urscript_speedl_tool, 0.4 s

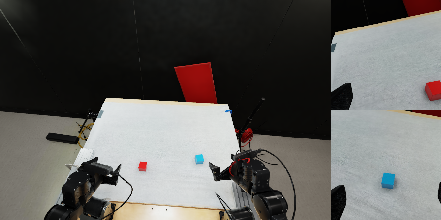R 247 643 279, -28 58 77, 94 1 34, 100. L -221 673 277, 25 43 87, 96 2 -28, 100. Camera 880, 2 76 65, 100 -3 0

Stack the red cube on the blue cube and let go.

speedl(in_tool([0.090, -0.108, 0.141, 0.53, -0.29, -0.53]), a=5) # right
rq_move(0) # right
speedl(in_tool([0.000, 0.000, 0.000, 0.00, 0.00, 0.00]), a=5) # left
rq_move(0) # left
